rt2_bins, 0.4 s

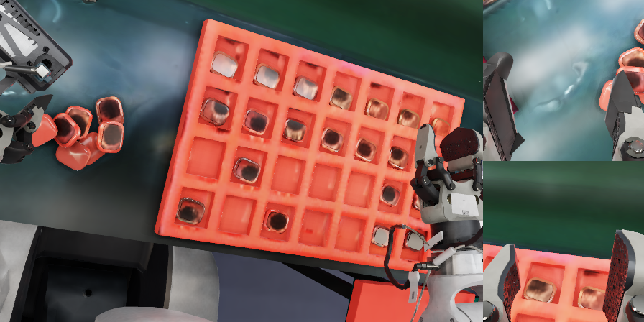R 349 -239 192, 94 16 -29, 16 -99 -1, 50. L 286 251 160, 57 -32 -75, -52 -86 -3, 50. Camera 254 252 709, 1 -41 -91, 22 -89 40

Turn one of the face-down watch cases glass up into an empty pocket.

0 128 128 128 128 128 128 150 99 82 106 139 150 94 150
